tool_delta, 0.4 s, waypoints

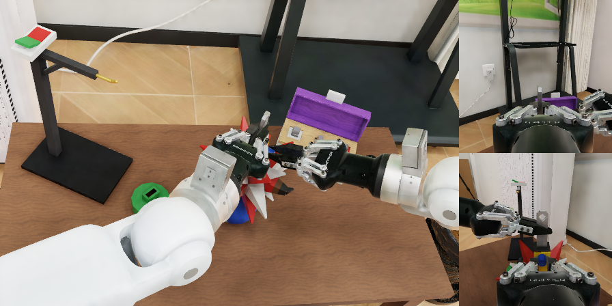R 178 639 503, -84 35 42, 45 0 89, 14. L 155 597 524, 45 22 86, 89 -2 -46, 7. Camera 1130, 13 79 60, 99 -16 0

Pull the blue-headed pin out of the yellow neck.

R491499480501500500486 L493502500499498500493
